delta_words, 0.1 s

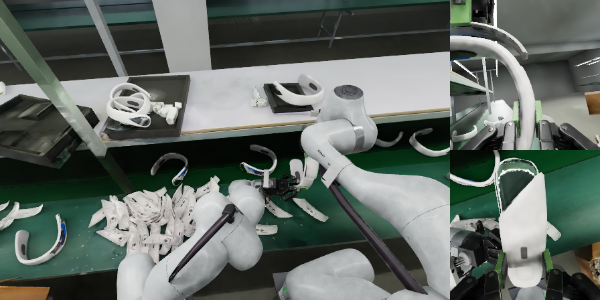R 334 660 524, 7 98 18, 98 -4 -17, 46. L 316 793 463, 86 -48 -21, -16 14 -98, 20. Camera 1073, -2 76 64, 100 3 0

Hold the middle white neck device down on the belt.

R right 4 down 2 near 2 cw 1 tipright 1 close 40 L right 0 close 20
